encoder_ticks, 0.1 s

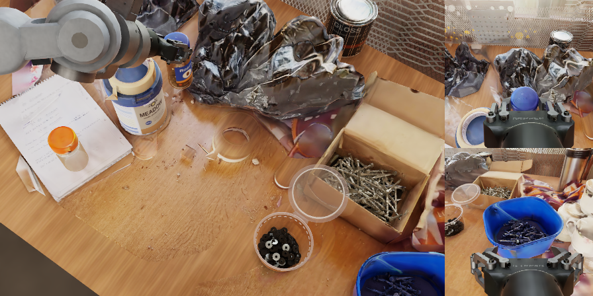R joints -121 74 72 135 20 -33 -37, 292 -353 138, 77 19 -60, 24 -97 0, 102. L joints 121 18 -82 -119 -137 24 -55, 552 303 302, 67 4 -74, 6 -100 0, 50. Camera 122 -78 953, 39 26 -88, 55 -84 0
670,2887,2866,3579,2270,1669,1623,102,3420,2256,1109,699,493,2326,1421,50

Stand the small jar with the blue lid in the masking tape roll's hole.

670,2887,2866,3579,2270,1669,1623,102,3380,2177,1109,694,475,2346,1344,9
